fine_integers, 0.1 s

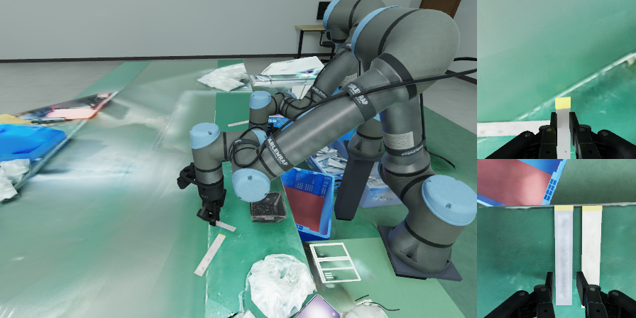R 503 -63 22, 0 0 -100, -20 98 0, 34. L 605 283 46, -1 1 -100, -29 -96 0, 18. Camera 443 797 642, 13 -82 -56, -99 -15 -1
50276,-6338,2157,3141,-31229,-44,3367,60469,28289,4644,-31012,4673,161,1840

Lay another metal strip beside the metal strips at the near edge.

50925,-8003,3976,3278,-31284,-59,3415,58829,23802,8321,-30041,8955,150,817
